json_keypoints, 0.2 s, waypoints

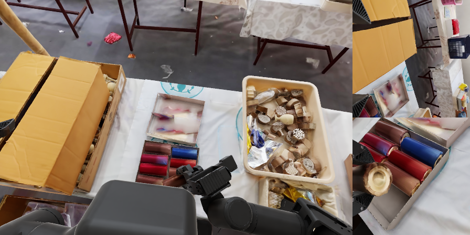R 240 -51 118, 13 35 -93, -75 -58 -32, 43. L 266 435 446, 75 -32 -58, -39 -92 1, 108. Camera 99 -52 923, 44 9 -89, 20 -98 0
{"right": {"points": [224.1, -92.8, 229.5, 263.2, -32.2, 128.5, 216.0, -69.1, 107.9]}, "left": {"points": [176.0, 472.8, 515.6, 241.1, 375.7, 446.1, 290.4, 493.8, 445.0]}}

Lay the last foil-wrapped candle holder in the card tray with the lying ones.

{"right": {"points": [221.0, -97.1, 225.7, 251.5, -41.4, 121.3, 213.1, -62.6, 108.7]}}
